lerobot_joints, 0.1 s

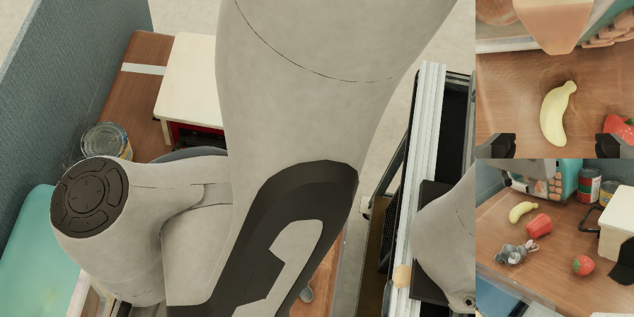R joints 11 12 13 -152 2 157 70, 360 168 87, -13 1 -99, -5 -100 0, 62. Camera 241 316 796, 10 -43 -89, -97 -22 0
{"j1.pos": 10.8, "j2.pos": 11.8, "j3.pos": 12.8, "j4.pos": -151.7, "j5.pos": 1.8, "j6.pos": 156.7, "j7.pos": 69.9, "grip.pos": 79}

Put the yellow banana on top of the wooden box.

{"j1.pos": 10.8, "j2.pos": 12.3, "j3.pos": 12.8, "j4.pos": -151.4, "j5.pos": 1.8, "j6.pos": 156.9, "j7.pos": 69.8, "grip.pos": 82}
